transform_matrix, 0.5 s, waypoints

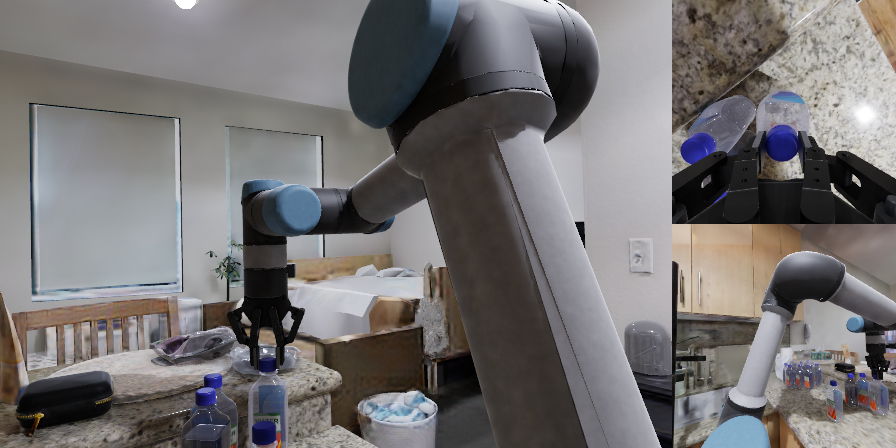R 641 36 205, 0 0 -100, -59 -81 0, 29. Camera -67 396 422, 81 -59 1, -59 -81 -3
matrix: 0.807 -0.591 -0.001 0.641 -0.591 -0.807 0.002 0.036 -0.002 -0.002 -1.000 0.205; gripper: 0.029

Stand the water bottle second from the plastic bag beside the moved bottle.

matrix: 0.994 -0.106 -0.002 0.500 -0.106 -0.994 0.003 0.054 -0.002 -0.003 -1.000 0.205
